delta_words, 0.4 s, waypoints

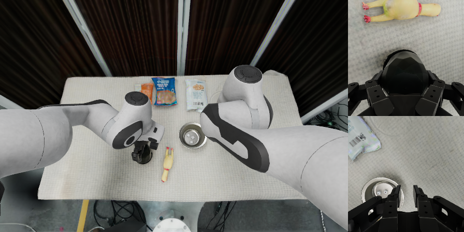R 191 726 294, 0 100 -1, 83 -1 -56, 22. L -127 822 203, -7 97 -25, -26 -26 -93, 68. Camera 878, 1 91 41, 100 -1 0

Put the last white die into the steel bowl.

R right 0 tipaway 0 L right 1 down 3 near 1 tipaway 3 tipright 1 close 40
